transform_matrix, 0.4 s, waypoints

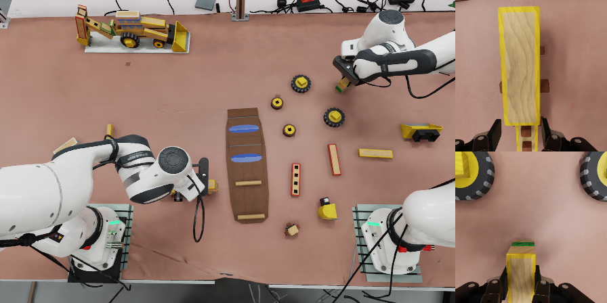R 592 -444 51, 1 -1 -100, 80 60 0, 32. L 143 223 91, 2 14 -99, -100 -1 -2, 53. Camera -49 27 1057, 31 3 -95, 0 -100 -3
right matrix: -0.596 0.803 0.008 0.592 0.803 0.597 -0.006 -0.444 -0.010 0.003 -1.000 0.051; gripper: 0.032
left matrix: 0.017 -1.000 0.021 0.143 -0.991 -0.014 0.136 0.223 -0.135 -0.023 -0.991 0.091; gripper: 0.053

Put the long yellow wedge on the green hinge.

right matrix: -0.596 0.803 0.008 0.595 0.803 0.596 -0.005 -0.444 -0.009 0.003 -1.000 0.050; gripper: 0.000
left matrix: 0.021 -1.000 -0.007 0.139 -0.991 -0.021 0.135 0.227 -0.136 0.004 -0.991 0.044
